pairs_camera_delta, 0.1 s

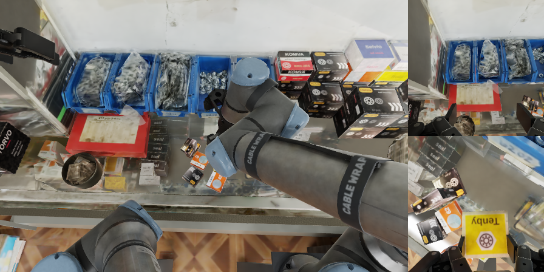R 60 34 739, -13 56 82, 82 -39 41, 60. L -318 -144 425, 5 -1 100, 100 5 -5, 88. Camera 734, -1 -48 -88

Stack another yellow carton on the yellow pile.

R: position x=+0 y=-4 z=-7 rotation rx=+0.2 ry=-0.1 rz=+0.1 grip=-41
